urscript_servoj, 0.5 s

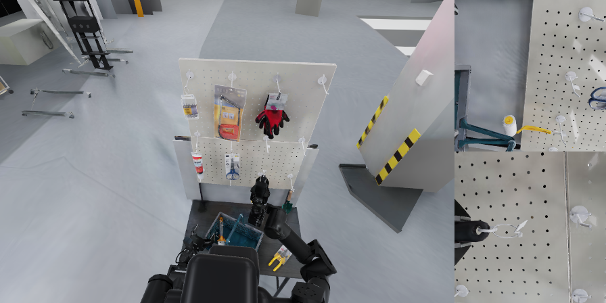R joints -39 -29 37 -125 -67 37 -81, 559 -138 528, 97 -21 -12, -21 -98 -3, 22. L joints 17 8 -6 -91 13 -18 -23, 450 145 202, 89 -45 3, -45 -89 12, 107. Camera -113 -1 1406, 70 4 -71, 6 -100 0
servoj([-0.6776, -0.5098, 0.6468, -2.1788, -1.1631, 0.6496, -1.4107]) # right
rq_move(204) # right
servoj([0.3030, 0.1332, -0.0998, -1.5927, 0.2220, -0.3060, -0.3990]) # left
rq_move(0) # left

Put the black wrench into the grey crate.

servoj([-0.5072, -0.4469, 0.6350, -2.1928, -1.0804, 0.6278, -1.4108]) # right
rq_move(255) # right
